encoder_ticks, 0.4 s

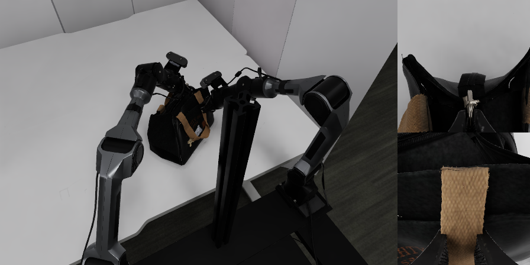R joints 12 88 -48 45 16 -45, 372 -158 156, 58 39 -72, 39 -90 -18, 18. L joints -40 132 -133 -16 57 29, 440 -112 202, 29 -58 -76, -90 -44 0, 2. Camera -274 186 937, 55 -28 -79, -45 -89 0
2182,3049,1496,2565,2231,1541,18,1596,3544,531,1863,2697,2381,2

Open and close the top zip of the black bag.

2156,3009,1539,2591,2260,1495,0,1612,3546,525,1857,2689,2387,0
